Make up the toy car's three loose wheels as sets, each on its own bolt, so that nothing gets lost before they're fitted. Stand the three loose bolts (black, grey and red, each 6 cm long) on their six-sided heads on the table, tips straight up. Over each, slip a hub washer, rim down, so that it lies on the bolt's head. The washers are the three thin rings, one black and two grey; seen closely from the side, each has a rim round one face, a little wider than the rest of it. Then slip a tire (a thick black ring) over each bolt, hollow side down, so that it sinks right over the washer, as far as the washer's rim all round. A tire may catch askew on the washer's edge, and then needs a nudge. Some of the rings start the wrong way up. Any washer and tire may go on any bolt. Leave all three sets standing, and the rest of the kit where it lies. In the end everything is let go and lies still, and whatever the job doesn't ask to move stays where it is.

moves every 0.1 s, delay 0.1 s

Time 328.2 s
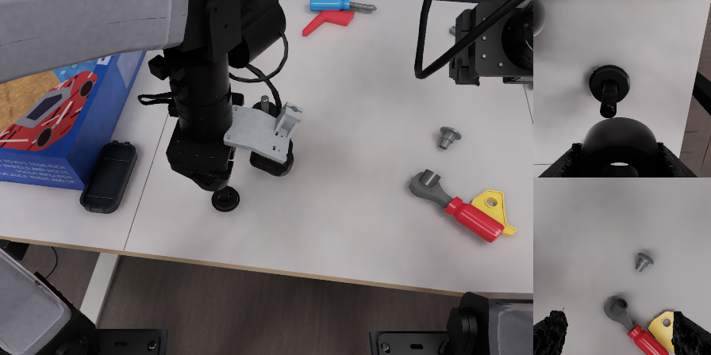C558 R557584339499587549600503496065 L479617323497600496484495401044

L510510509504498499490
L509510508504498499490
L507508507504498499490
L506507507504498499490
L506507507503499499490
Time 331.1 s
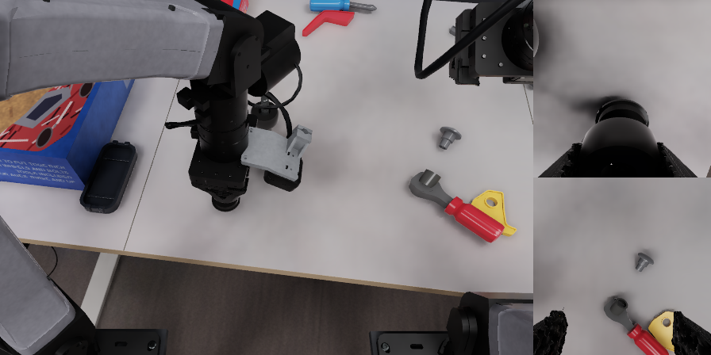C558 R557584339499587549600503496065 L482628325497600498486498401044

L497509500
L497509499
L496508499
L496505499
L497504500
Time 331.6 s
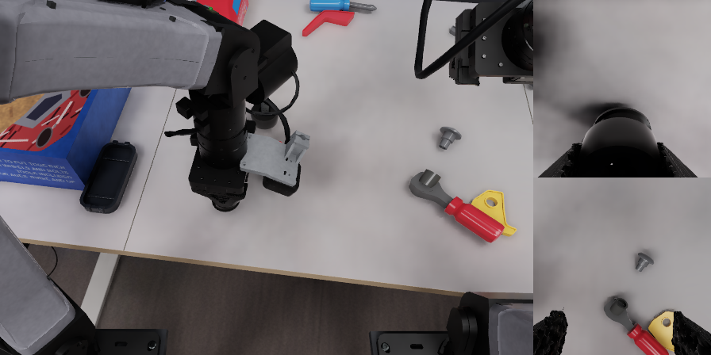C558 R557584339499587549600503496065 L482631325497600499486499401044

L497503499
L496503499
L496503499
L497502499
L498502499
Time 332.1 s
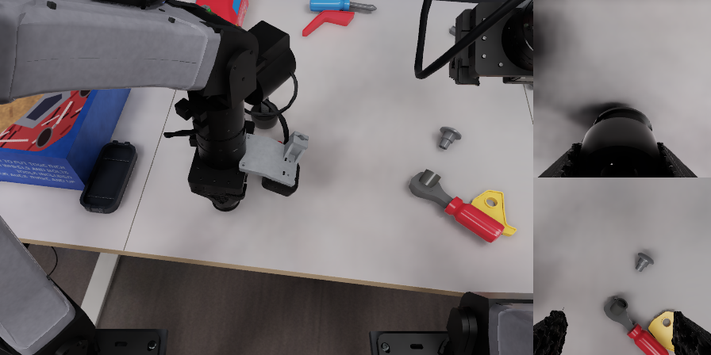C558 R557584339499587549600503496065 L481631325497600499487498401044

L499501499
hold
hold
hold
L500502499
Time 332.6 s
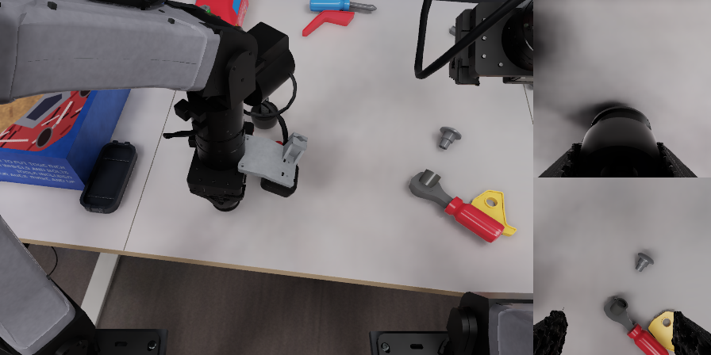C558 R557584339499587549600503496065 L481631325497600499486498401044

L502503498499500501490
L502506498498500502490
L502508499498500502490
L502506500
L502502501
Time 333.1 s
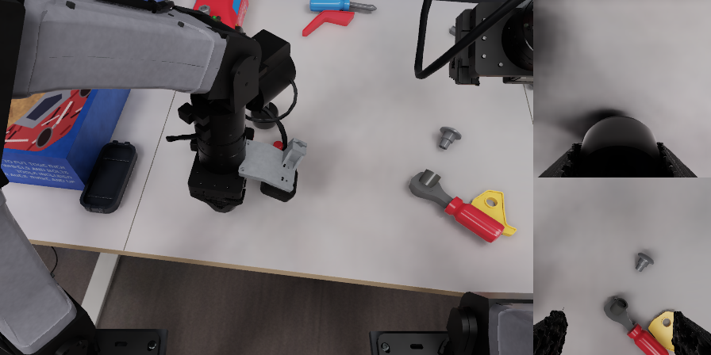C558 R557584339499587549600503496065 L480633324495600496486495401044

L502502501
L502502501
L503502501
L503502501
L503502501
L503502501
L503502501
L503498501
L503494501
L502494501500500501522
L503494501500500501522
L502494501500500501520
L502494501
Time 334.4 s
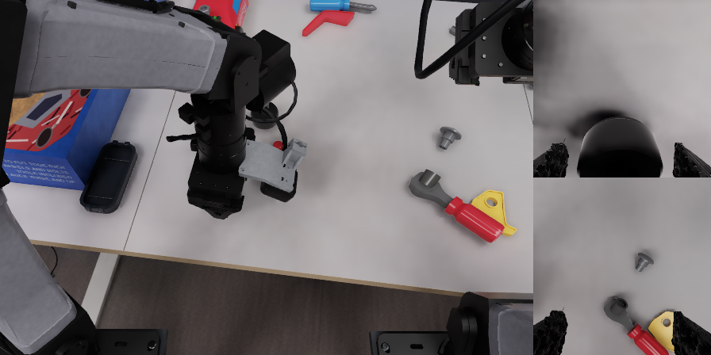C558 R557584339499587549600503496065 L480634324495600496486495401065

L500484498499500501500
L498474496498499502500
L496463498499496501500
L493455499500493499500
L487456501504486496500
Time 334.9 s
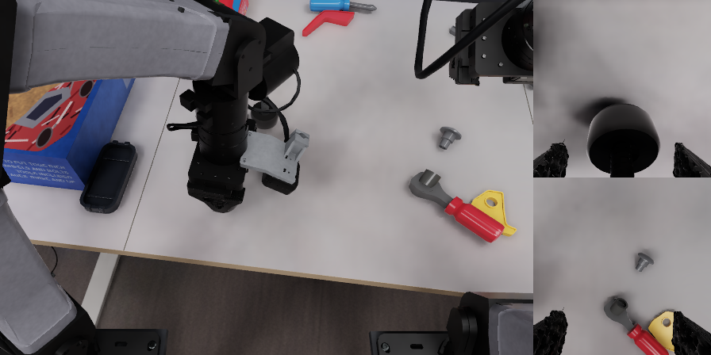C558 R557584339499587549600503496065 L481627325494600495487494401065

L482460504506480494500
L478467503507476493500
L478473502506474493500
L479477500505474493500
L479481497504474493500
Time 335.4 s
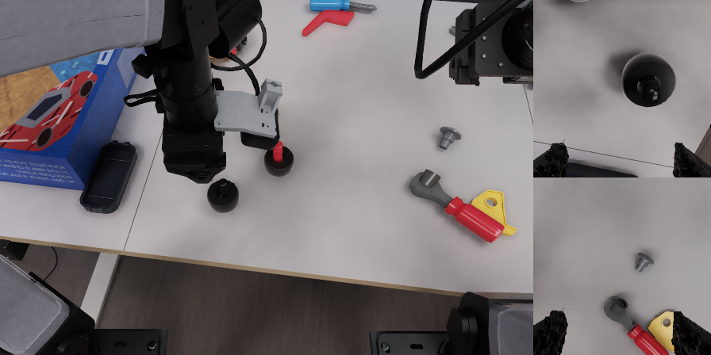C558 R557584339499587549600503496065 L473616329501600505513505401065

L481482497504475492500
L482482496504475491500
L483482497505475491500
L484482498505475490500
L485483498505475490500
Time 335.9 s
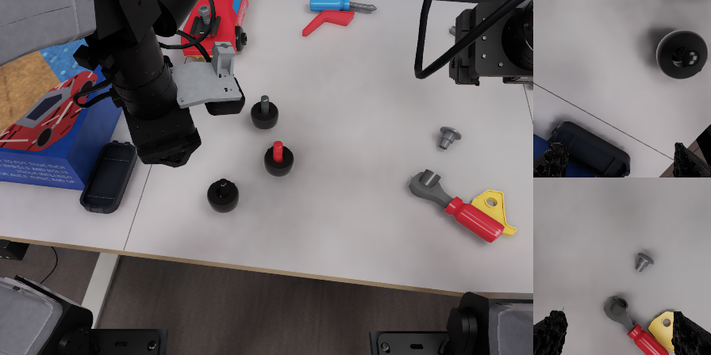C558 R557584339499587549600503496065 L465610330505599515542511410065

L486483499505475489500
L487483499505475489500
L487482500506475489500
L487482500506475489500
L487482501507475488500
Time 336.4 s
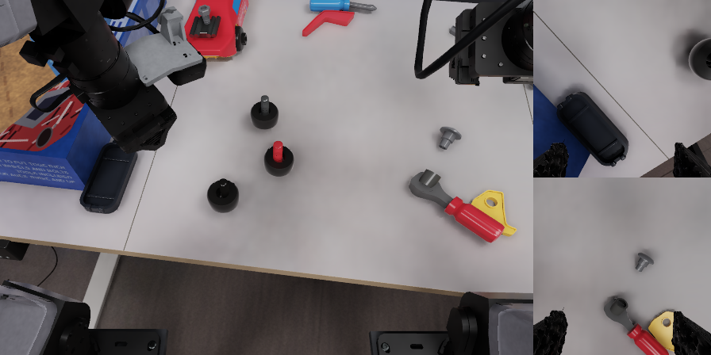C558 R557584339499587549600503496065 L458604332507597524568513428065

L487482501507475488500
L487482502507475488500
L487482502508475489500
L487481503508475489500
L487480504509475489500
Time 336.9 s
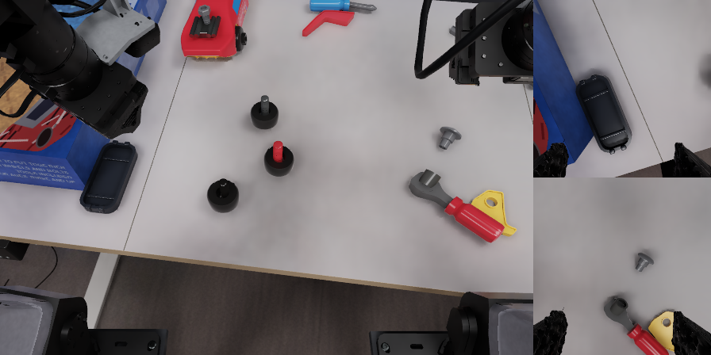C558 R557584339499587549600503496065 L451600333506594533588511453065

L486478506510475489500
L485477508511475489500
L484474509512475489500
L484472511513476490500
L485469513514477490500
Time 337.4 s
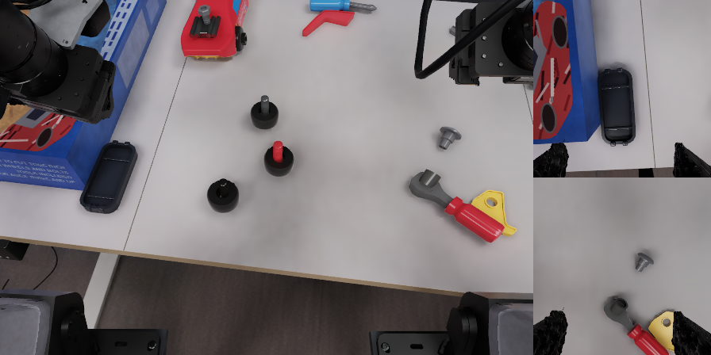C558 R557584339499587549600503496065 L444596333502592539598505482065

L487468514514481492500
L488468514514484493500
L494472512512489495500
L499476510511493496500
L502479508510496497500
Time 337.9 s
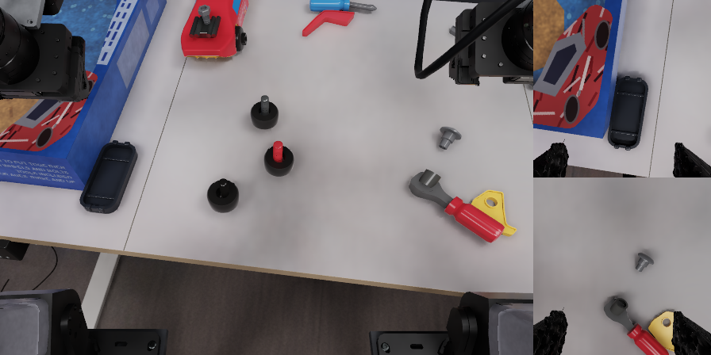C558 R557584339499587549600503496065 L439592336499590543600501500065

L502481508510498497500
L502481508510498498500
L502481508510498498500
L502483508509499498500
L502487508507500498500
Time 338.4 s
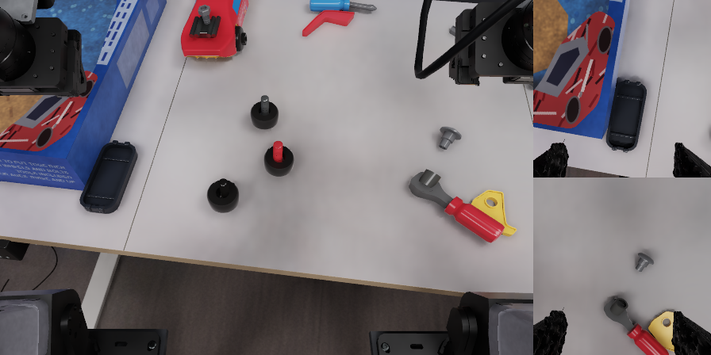C558 R557584339499587549600503496065 L439589336499588548600500502065

L502493506504500499500
L501498504
L501499502
hold
hold
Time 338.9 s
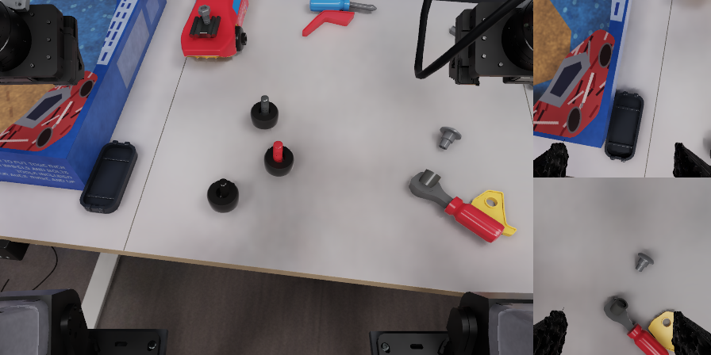C558 R557584339499587549600503496065 L440588338499586551600499503065

hold
hold
hold
hold
hold
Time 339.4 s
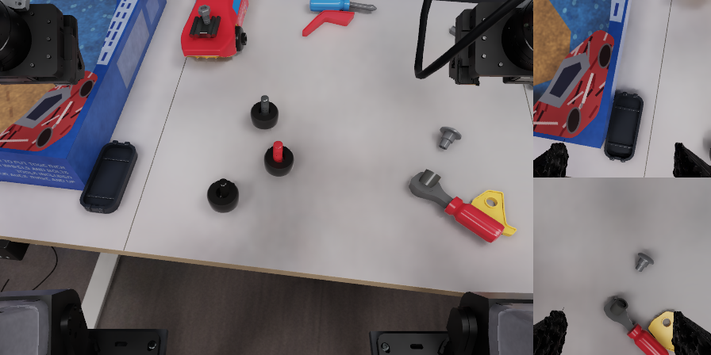C558 R557584339499587549600503496065 L440588338500586551600499503065

hold
hold
hold
hold
hold
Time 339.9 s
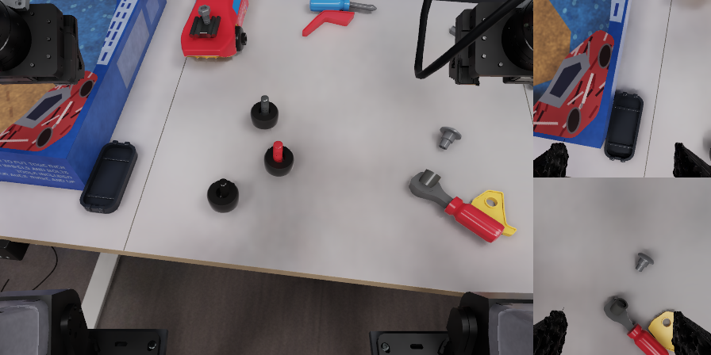C558 R557584339499587549600503496065 L440588338500586551600499503065

hold
hold
hold
hold
hold
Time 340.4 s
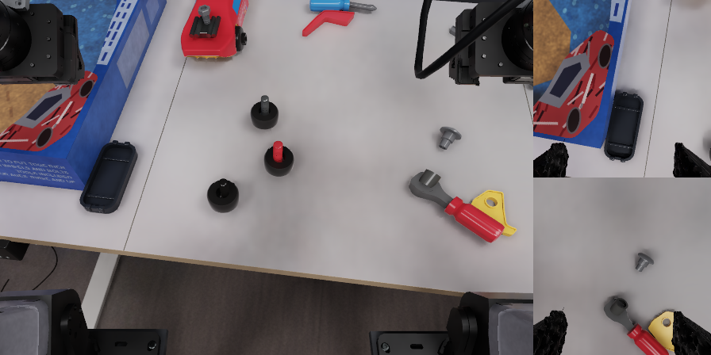C558 R557584339499587549600503496065 L440588338500586551600499503065

done
